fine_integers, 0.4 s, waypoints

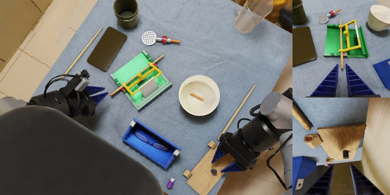R 224 -293 51, -60 11 -79, -22 -97 3, 38. L 233 144 79, 70 -37 -61, -35 -92 17, 18. Camera 167 -56 904, 14 9 -99, 52 -85 0
22359,-29348,5106,-29126,3448,10042,3794,23341,14429,7933,25469,-3561,11935,1849

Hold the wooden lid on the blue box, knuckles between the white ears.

21999,-30601,4427,-29044,2843,10057,3852,23360,14402,7943,25462,-3576,11951,2014
